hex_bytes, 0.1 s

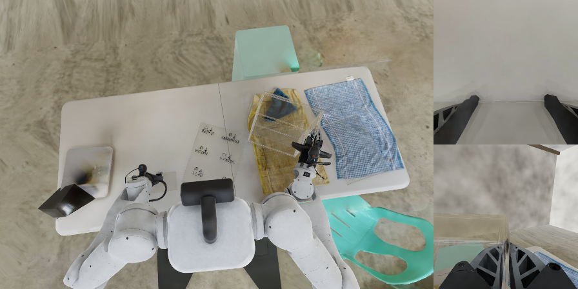R 384 984 402, 35 -3 94, 94 -2 -35, 3. L -327 1280 283, -6 89 46, 99 0 13, 82. Camera 1291, -1 95 32, 100 1 0

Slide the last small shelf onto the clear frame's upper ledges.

800800800800800800FFF7847FC7C28047FF7F8004
